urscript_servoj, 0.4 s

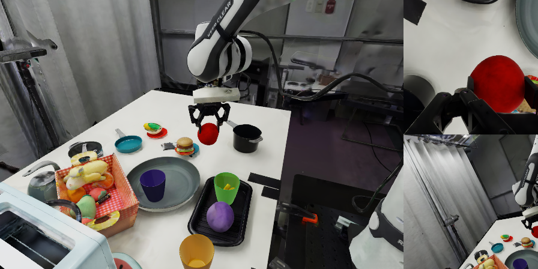R joints -24 17 -3 -125 2 143 32, 498 -251 152, -1 1 -100, 87 50 -1, 60. Camera 250 404 563, 33 -79 -52, -92 -39 0
servoj([-0.4184, 0.3053, -0.0473, -2.1831, 0.0428, 2.4966, 0.5615])
rq_move(80)

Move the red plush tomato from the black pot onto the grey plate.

servoj([-0.2648, 0.3589, -0.0005, -2.1171, 0.0099, 2.4959, 0.7903])
rq_move(195)
